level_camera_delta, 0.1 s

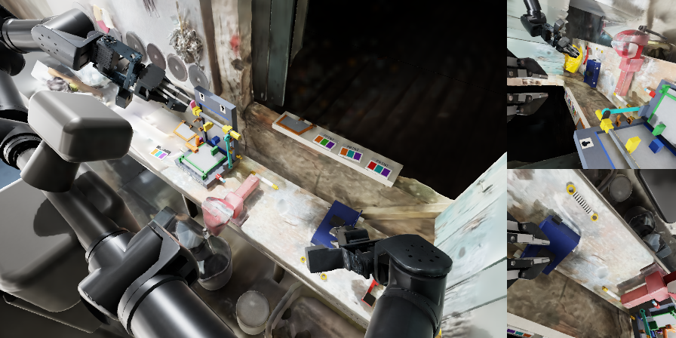R 223 677 320, -9 80 60, -11 -61 79, 19. L -189 456 607, 82 54 -18, 21 0 98, 20. Camera 824, 0 77 64, 100 0 0

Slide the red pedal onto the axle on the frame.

R527484483478478473501 L500500500500500500501
